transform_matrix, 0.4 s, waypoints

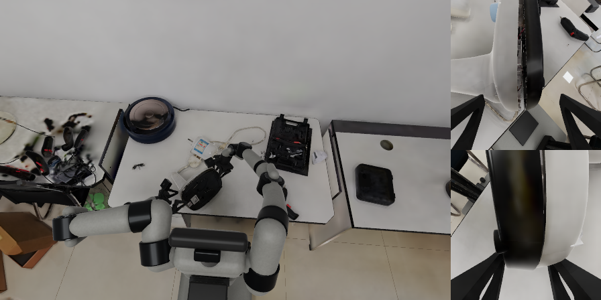R 444 22 110, -43 33 -84, 79 59 -18, 47. L 292 185 140, 43 -74 -52, -67 -64 37, 86. Camera -121 -34 1284, 52 2 -85, 7 -100 2
right matrix: -0.430 0.791 -0.435 0.444 0.739 0.585 0.334 0.022 0.519 -0.177 -0.836 0.110; gripper: 0.047
left matrix: 0.611 -0.666 0.427 0.292 -0.185 -0.645 -0.742 0.185 0.770 0.375 -0.517 0.140; gripper: 0.086

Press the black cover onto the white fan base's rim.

right matrix: -0.430 0.790 -0.436 0.443 0.737 0.586 0.336 0.023 0.521 -0.177 -0.835 0.111; gripper: 0.003
left matrix: 0.615 -0.660 0.430 0.298 -0.188 -0.653 -0.733 0.178 0.765 0.371 -0.526 0.131
